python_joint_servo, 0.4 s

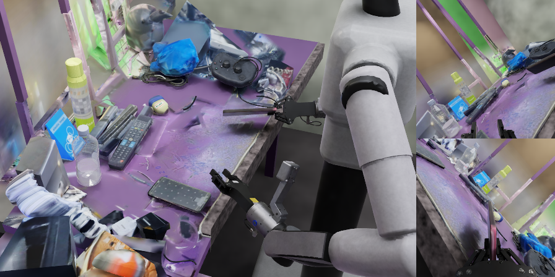R joints -38 60 -42 -106 -25 -12 -59, 251 -199 71, 93 36 -4, 27 -63 73, 10. L joints 37 47 23 -100 19 -41 26, 295 163 102, 82 -57 8, -45 -72 -53, 39. Camera 27 1017 930, 26 -74 -62, -94 -34 0
right.servo_j([-0.667, 1.052, -0.728, -1.852, -0.443, -0.204, -1.026])
right.gripper.move(0.010)
left.servo_j([0.639, 0.813, 0.393, -1.738, 0.339, -0.717, 0.454])
left.gripper.move(0.039)

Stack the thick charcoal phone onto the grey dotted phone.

right.servo_j([-0.443, 1.189, -0.823, -1.814, 0.245, -0.861, -0.390])
right.gripper.move(0.000)
left.servo_j([0.342, 0.798, 0.320, -1.502, 0.947, -1.059, 0.576])
left.gripper.move(0.040)
